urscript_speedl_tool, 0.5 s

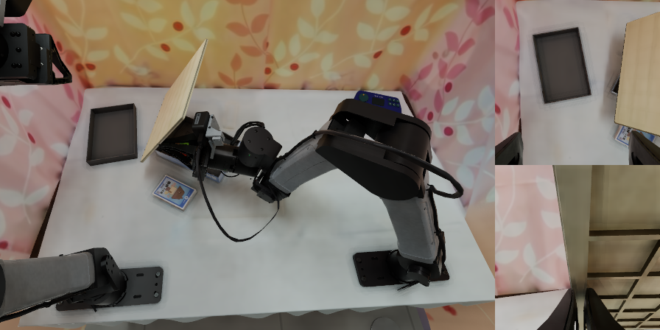R -146 439 287, -98 -19 11, 11 1 99, 8. L -310 290 313, -1 87 49, 100 -2 5, 70. Camera 595, 4 87 49, 100 -4 0

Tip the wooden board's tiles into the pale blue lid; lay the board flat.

speedl(in_tool([0.037, 0.002, 0.017, -0.01, -0.67, 0.00]), a=5) # right
rq_move(255) # right
speedl(in_tool([0.000, 0.000, 0.000, 0.00, 0.00, 0.00]), a=5) # left
rq_move(71) # left
